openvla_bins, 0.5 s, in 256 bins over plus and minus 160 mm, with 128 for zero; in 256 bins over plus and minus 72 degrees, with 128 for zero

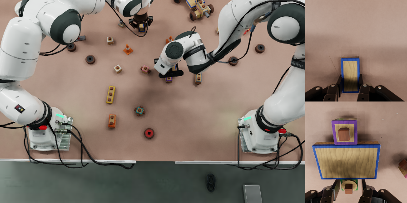R 73 -216 1227, -4 -2 100, -99 12 -4, 44. L -64 -427 1315, 1 31 95, 99 -15 4, 31. Camera 1123, 0 -31 -95

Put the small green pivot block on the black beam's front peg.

132 130 89 126 128 141 128 128 128 128 128 128 128 1
